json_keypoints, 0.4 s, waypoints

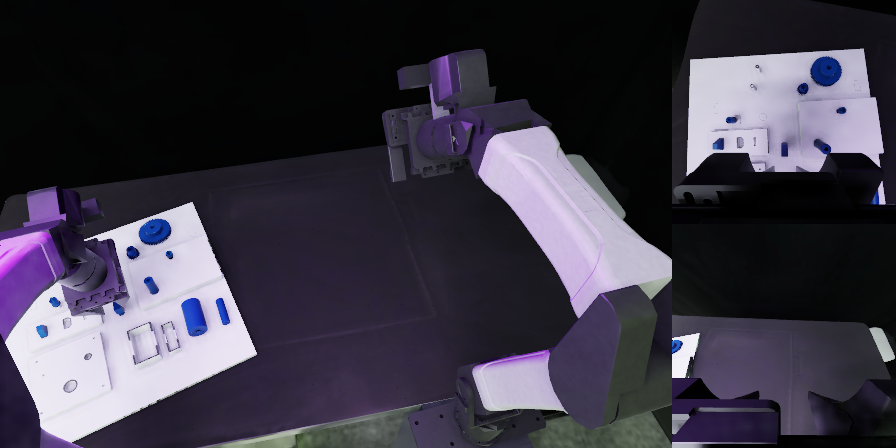R 336 -249 222, 74 1 -67, 0 -100 -1, 73. L 307 275 62, 41 8 -91, 17 -99 -1, 32. Camera -131 8 719, 61 -16 -78, -25 -97 0
{"right": {"points": [247.1, -249.5, 303.2, 335.8, -202.0, 222.9, 336.0, -295.1, 222.0]}, "left": {"points": [257.8, 265.1, 171.4, 311.1, 249.0, 61.9, 302.5, 300.5, 62.6]}}

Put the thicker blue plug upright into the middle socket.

{"right": {"points": [247.2, -249.5, 303.2, 335.8, -201.9, 222.8, 336.0, -295.1, 221.9]}, "left": {"points": [274.8, 269.2, 152.9, 328.9, 253.2, 43.8, 320.0, 304.8, 44.4]}}
